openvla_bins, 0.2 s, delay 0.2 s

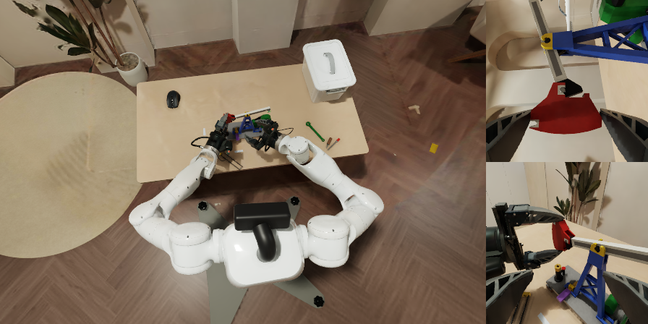R 37 -146 1186, -73 -41 55, 61 -74 27, 85. L -80 -196 1232, 38 -87 32, -4 33 94, 74. Camera 1280, 0 -33 -94

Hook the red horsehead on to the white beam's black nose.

128 128 128 128 128 128 255 128 128 128 128 128 128 255
